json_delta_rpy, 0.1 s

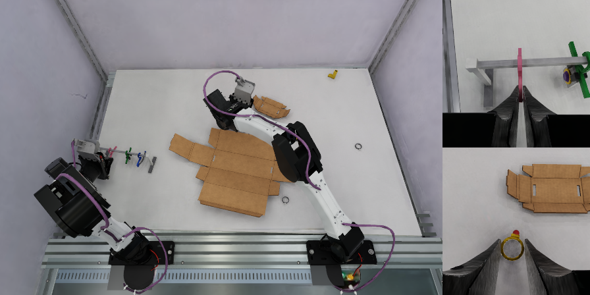R 508 -33 50, 77 -44 -46, -49 -87 2, 26. L 311 452 47, 91 -23 -34, -24 -97 2, 3. Camera -167 21 946, 50 4 -87, 0 -100 -4

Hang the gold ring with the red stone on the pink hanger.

{"right": {"grip": 0.00}, "left": {"position": {"x": 0.1, "y": -0.5, "z": 0.1}, "grip": 0.00}}
